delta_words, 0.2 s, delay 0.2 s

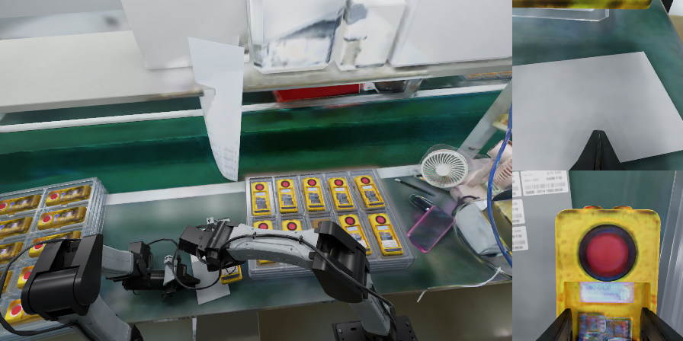R -110 763 326, -6 93 36, 97 -3 23, 43. L -212 833 277, 89 44 11, 13 -3 -99, 0. Camera 847, -3 76 65, 100 3 0

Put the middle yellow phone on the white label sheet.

R left 3 down 27 away 2 tipnear 1 open 15 L left 7 down 16 cw 1 tipleft 6
